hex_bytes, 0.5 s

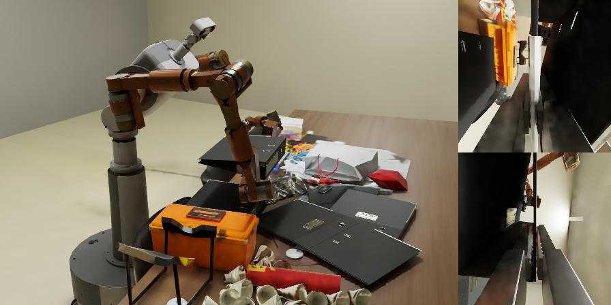R 91 599 1551, 18 1 98, -9 -100 3, 2. L 127 651 1823, -34 1 -94, 12 -99 -5, 2. Base. Camera 902, 0 34 94, 100 0 0

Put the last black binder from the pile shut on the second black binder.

8218428027E882981893A7FD7F77FD8048047F7FFF800800800
